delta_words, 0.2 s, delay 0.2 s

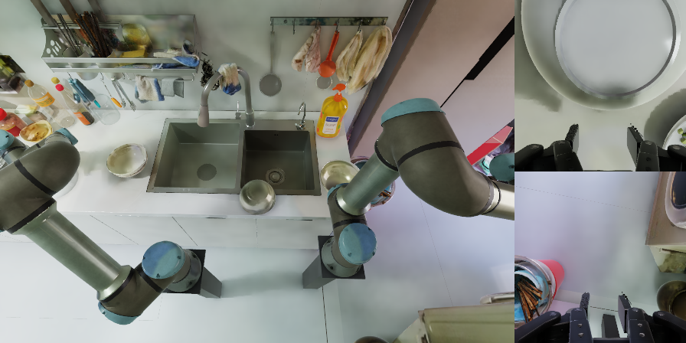R 795 878 363, 0 100 0, 15 0 -99, 33. L -1012 993 611, -34 92 22, -54 0 -84, 54. Camera 1229, -1 87 50, 100 2 0

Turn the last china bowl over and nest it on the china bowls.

R right 0 close 1 L down 7 near 4 tipaway 0 close 1
